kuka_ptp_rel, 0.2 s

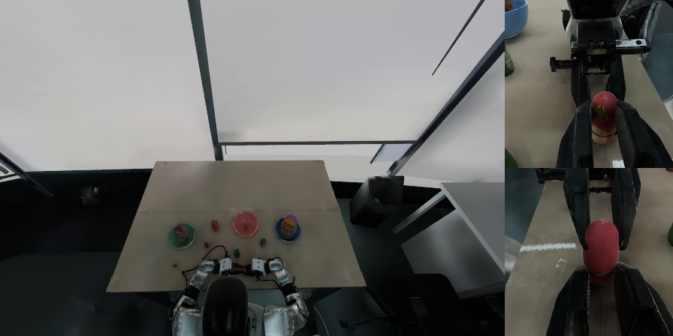R joints -17 -29 21 10 10 -4 71, 216 -33 10, -1 92 -38, 100 0 -2, 18. L joints -16 24 -18 2 -10 2 -67, 216 -21 44, 1 -98 -21, -100 -1 0, 16. Camera -46 -45 1077, 65 -2 -76, -1 -100 2

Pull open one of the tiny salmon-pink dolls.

R: PTP_REL {A1 0.01, A2 0.21, A3 0.14, A4 0.40, A5 -0.11, A6 -0.44, A7 -0.13}
R: GRIP(5.6)
L: PTP_REL {A1 -0.04, A2 0.29, A3 0.36, A4 -1.63, A5 -0.74, A6 1.03, A7 -0.06}
L: GRIP(3.0)
